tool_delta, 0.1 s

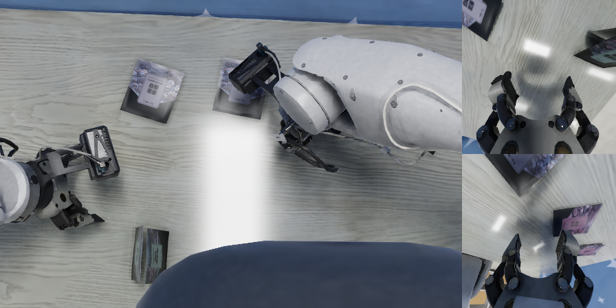R 112 987 209, 1 100 0, 73 0 69, 74. L -216 991 117, 40 91 14, 34 -1 -94, 93. Camera 1030, 0 99 17, 100 0 0

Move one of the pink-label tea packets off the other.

R500511498498501503501 L500500500500500500499
